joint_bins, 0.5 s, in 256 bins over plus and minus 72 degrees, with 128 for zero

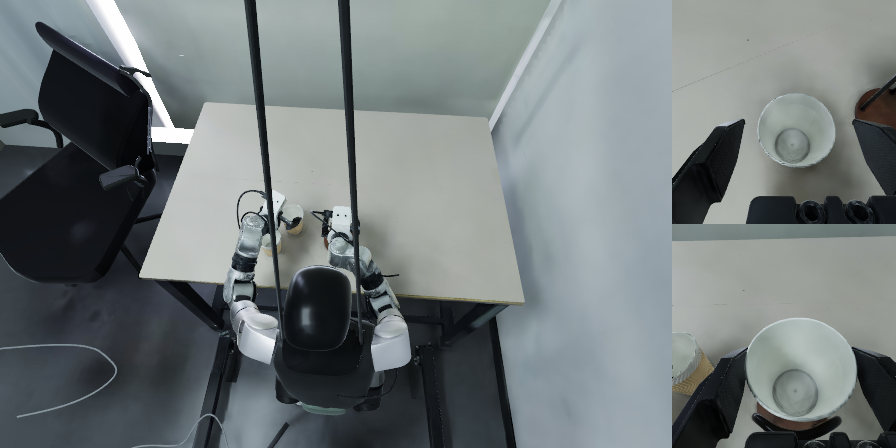R joints -52 -5 20 -11 64 54 -75, 380 -16 148, 91 -1 -42, -1 -100 0, 71. L joints -52 38 -2 2 -15 70 -34, 409 143 117, 71 -40 -58, -50 -87 0, 81. Camera -160 -25 1029, 51 2 -86, 7 -100 1

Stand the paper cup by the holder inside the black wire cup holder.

137 127 138 133 115 114 139 213 128 128 128 128 128 128 128 255
